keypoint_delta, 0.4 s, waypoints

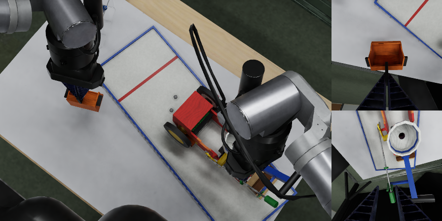R 178 983 109, 0 97 -23, 86 12 50, 36. L -197 1038 294, -5 97 -25, 97 -1 -25, 6. Camera 1197, 0 97 24, 100 0 0

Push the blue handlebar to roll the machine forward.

R567464473424487555443508515 L623464464530499515541501493
